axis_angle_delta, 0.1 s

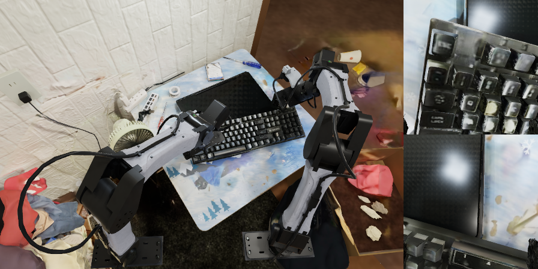R 477 -319 94, 32 31 -90, 44 -88 -14, 94. L 321 -8 85, 33 -2 -94, 39 -91 16, 93. Camera -33 7 818, 47 -2 -88, -5 -100 0

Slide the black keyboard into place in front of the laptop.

right position: -0.7 -0.6 -0.4; rotation: 0.65 0.46 -0.60 4.1
left position: 0.6 0.0 0.9; rotation: -0.25 -0.84 0.48 2.9; gripper: 9.3
